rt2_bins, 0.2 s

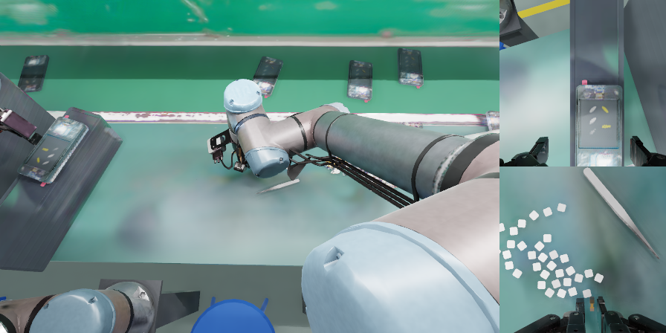R 414 10 26, 0 0 -100, -95 32 0, 16. L 359 495 263, 0 0 -100, 31 95 0, 88. Camera 71 -16 754, 41 2 -91, 2 -100 -1

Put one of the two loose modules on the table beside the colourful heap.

0 128 128 128 129 128 128 208 128 128 128 128 128 128 0
